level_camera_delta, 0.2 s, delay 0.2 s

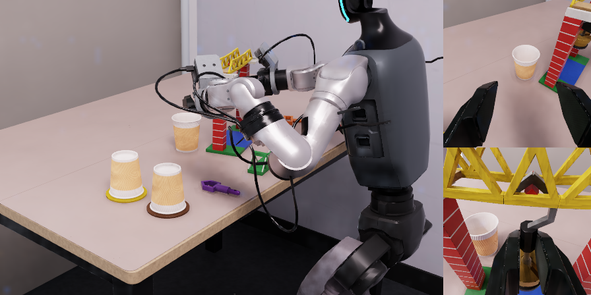R 36 417 1461, -95 18 25, 25 -1 97, 13. L -39 393 1243, -27 34 90, 96 0 29, 58. Camera 564, 0 37 93, 100 -1 0

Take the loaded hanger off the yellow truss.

R500486499499497500487 L500500500500500500501
